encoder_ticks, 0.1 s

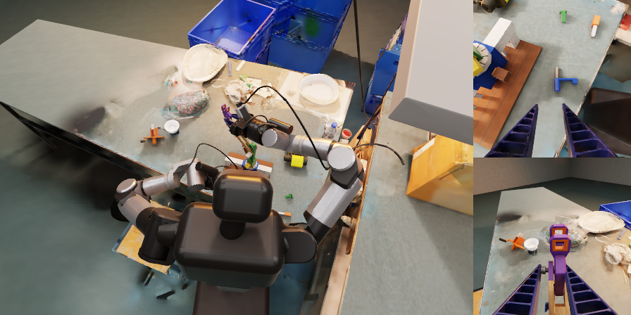R joints -124 -61 111 -108 -167 -12 -138, 525 61 328, 60 75 -28, 78 -62 1, 33. L joints -40 53 -41 -133 63 65 94, 288 -5 92, 15 -65 -75, -98 -20 -2, 35. Camera -172 -22 1221, 49 3 -87, 8 -100 1
634,1349,3314,824,146,1915,478,33,1593,2648,1584,537,2767,2789,3119,35

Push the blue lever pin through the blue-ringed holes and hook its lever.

634,1349,3314,824,146,1915,478,0,1584,2628,1564,546,2752,2802,3113,34
